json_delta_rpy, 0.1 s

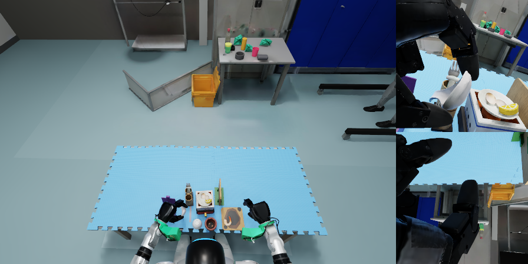R 276 -216 188, 46 25 -85, 74 42 52, 39, tips -3 59 135, -5 105 133, -43 38 56. L 269 106 178, 27 -62 -74, -72 38 -58, 41, tips 9 -62 134, 7 -109 136, -38 -38 67. Camera -45 6 1182, 64 2 -77, -1 -100 -3

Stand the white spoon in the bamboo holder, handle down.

{"right": {"grip": 0.43}, "left": {"position": {"x": 8.3, "y": -0.3, "z": 6.3}, "rotation": {"roll": -5.3, "pitch": 2.2, "yaw": 4.3}, "grip": 0.00}}
